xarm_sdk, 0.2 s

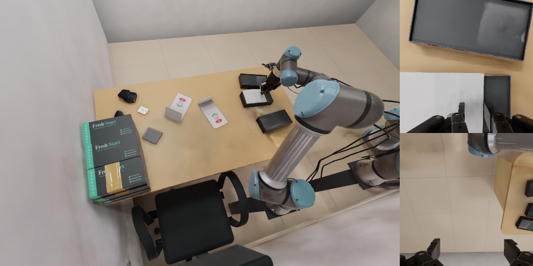R 262 -358 578, 49 0 -87, 0 100 0, 88. L 611 142 77, 0 0 -100, -4 -100 0, 30. Camera 30 834 949, 39 -22 -89, -25 -96 12
right.set_servo_cartesian([261.7, -358.4, 578.3, 180.0, 29.2, 179.7])
right.set_gripper_position(850)
left.set_servo_cartesian([611.2, 142.3, 77.0, -179.9, -0.2, -2.2])
left.set_gripper_position(294)

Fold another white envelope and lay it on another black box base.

left.set_gripper_position(290)
